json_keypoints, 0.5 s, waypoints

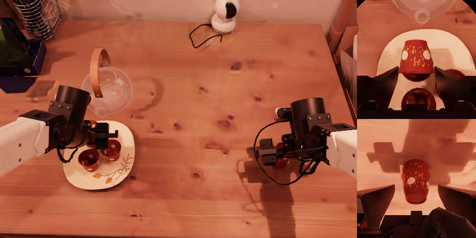R 392 -257 51, 42 6 -91, -12 99 1, 69. L 424 220 69, 48 0 -88, -1 -100 0, 51. Camera -12 -10 769, 58 1 -82, 0 -100 -1
{"right": {"points": [341.7, -264.2, 159.7, 397.4, -301.5, 50.7, 386.6, -213.1, 51.3]}, "left": {"points": [366.5, 220.1, 174.2, 423.6, 184.0, 68.8, 424.6, 255.5, 69.1]}}

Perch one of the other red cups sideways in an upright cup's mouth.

{"right": {"points": [341.7, -264.3, 158.8, 394.8, -282.0, 49.8, 388.8, -232.8, 50.1]}, "left": {"points": [365.4, 220.1, 174.0, 422.1, 176.0, 68.5, 424.2, 262.4, 69.0]}}
